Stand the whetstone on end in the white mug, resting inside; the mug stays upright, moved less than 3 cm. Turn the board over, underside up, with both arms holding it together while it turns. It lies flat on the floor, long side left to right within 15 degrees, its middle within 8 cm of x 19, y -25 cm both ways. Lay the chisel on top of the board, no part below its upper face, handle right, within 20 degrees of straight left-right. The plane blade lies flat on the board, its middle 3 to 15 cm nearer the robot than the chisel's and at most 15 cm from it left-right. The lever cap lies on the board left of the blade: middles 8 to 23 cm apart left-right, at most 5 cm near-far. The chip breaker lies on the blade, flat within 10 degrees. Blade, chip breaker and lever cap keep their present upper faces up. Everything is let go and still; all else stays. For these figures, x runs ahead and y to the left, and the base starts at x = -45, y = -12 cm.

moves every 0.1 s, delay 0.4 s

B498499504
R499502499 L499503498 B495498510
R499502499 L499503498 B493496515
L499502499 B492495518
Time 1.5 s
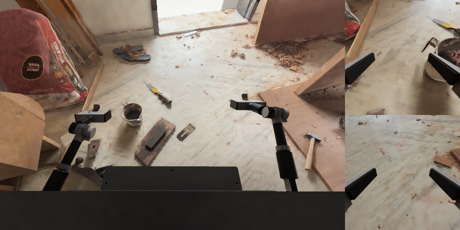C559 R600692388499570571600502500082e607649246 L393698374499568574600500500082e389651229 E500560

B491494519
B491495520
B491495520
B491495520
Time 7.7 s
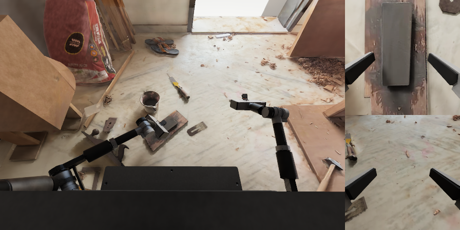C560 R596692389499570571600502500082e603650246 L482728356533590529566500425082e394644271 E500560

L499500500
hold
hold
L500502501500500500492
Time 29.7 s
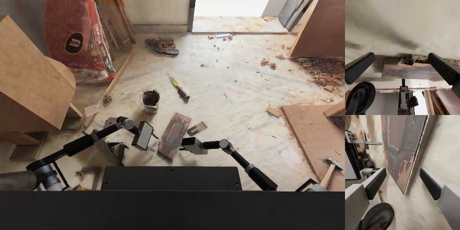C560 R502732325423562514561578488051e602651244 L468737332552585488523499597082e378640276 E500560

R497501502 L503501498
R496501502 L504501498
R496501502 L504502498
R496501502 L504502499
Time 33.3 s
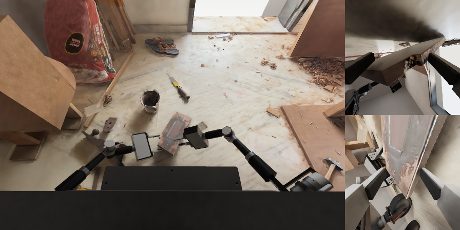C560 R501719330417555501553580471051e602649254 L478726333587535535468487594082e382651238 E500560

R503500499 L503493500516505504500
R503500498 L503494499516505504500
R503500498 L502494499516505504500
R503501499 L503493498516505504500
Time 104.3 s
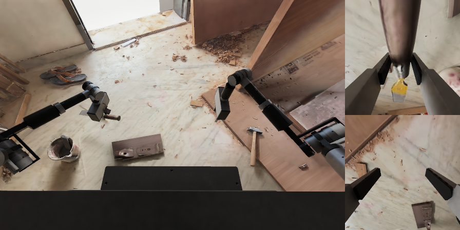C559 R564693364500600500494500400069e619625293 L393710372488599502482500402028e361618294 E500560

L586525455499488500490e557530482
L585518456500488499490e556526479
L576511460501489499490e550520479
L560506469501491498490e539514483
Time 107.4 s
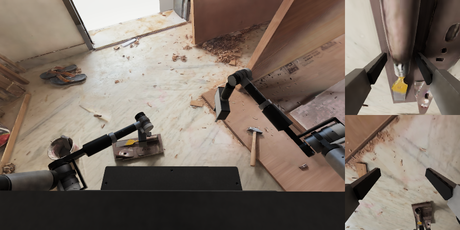C559 R564693364500600500494500400069e619625293 L453730340488599498516499401044e399639280 E500560

L485474507e492498502
L492487504e498500499
L499498501
hold
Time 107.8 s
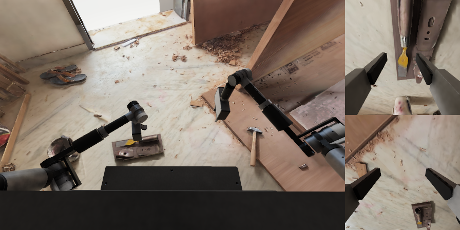C559 R564693364500600500494500400069e619625293 L449711341488599498516500401044e394638281 E500560

hold
hold
hold
hold
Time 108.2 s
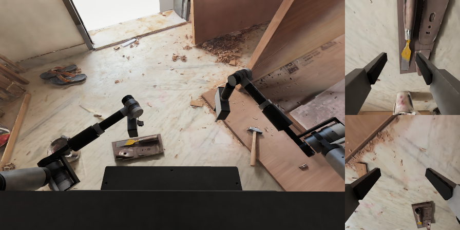C559 R564693364500600500494500400069e619625293 L445703343489599498517500401044e391637281 E500560

hold
hold
hold
hold
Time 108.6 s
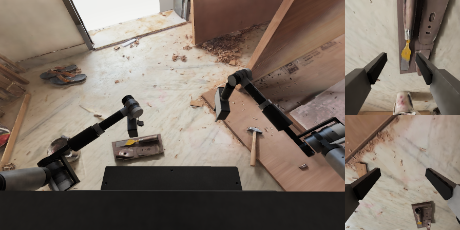C559 R564693364500600500494500400069e619625293 L445703343489599498517500401044e391637281 E500560

hold
hold
hold
hold
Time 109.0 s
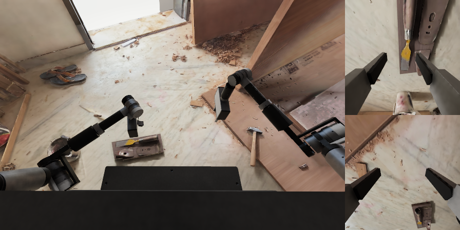C559 R564693364500600500494500400069e619625293 L445704343489599498517500401044e391637281 E500560

done
